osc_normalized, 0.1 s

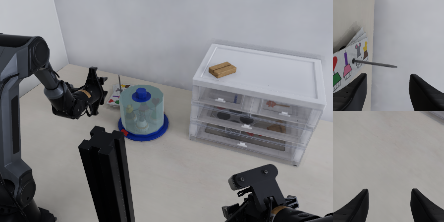R 153 -153 150, 52 49 -70, 68 -73 -1, 45. L 484 380 111, 96 12 -27, 27 4 96, 44. Camera -199 -140 657, 72 30 -62, 38 -93 0

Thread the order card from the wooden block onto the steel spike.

[0.000, 0.000, 0.000, 0.000, 0.000, 0.000, 0.08, 0.003, 0.002, 0.007, 0.003, -0.004, 0.000, -0.01]
